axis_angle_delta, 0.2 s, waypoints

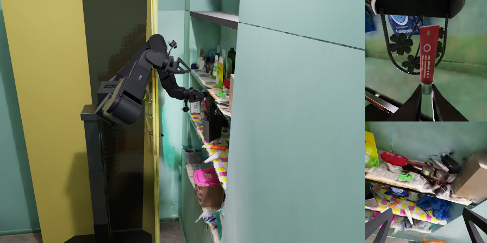R 345 -303 459, 93 0 -37, 10 -96 27, 99. L 493 24 235, 88 -45 -13, 46 89 3, 14. Camera 128 -1757 758, 13 93 -34, 99 -14 0

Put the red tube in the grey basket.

left position: 0.2 -2.0 0.6; rotation: -0.65 0.65 0.40 3.2; gripper: 0.0
